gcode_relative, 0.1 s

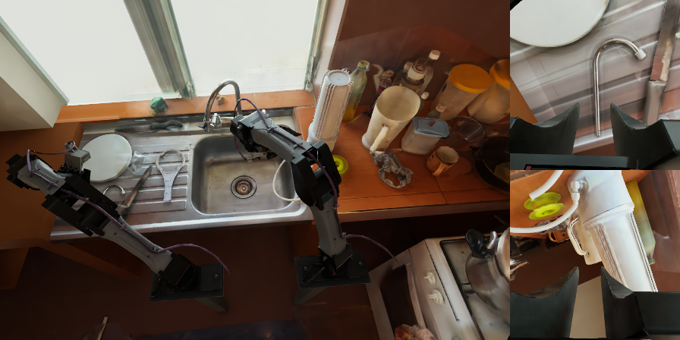R 384 -159 352, 36 -71 -60, 92 16 37, 28. L 310 593 243, 44 -16 -88, -35 -94 0, 40. Camera -162 12 1085, 52 -2 -86, -8 -100 -2

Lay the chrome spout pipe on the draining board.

T1 G91 G1 X0.0 Y0.0 Z0.0 A0.0 B0.0 C0.0 S28.0
T2 G91 G1 X-0.5 Y-0.4 Z0.4 A0.0 B0.0 C0.0 S39.9
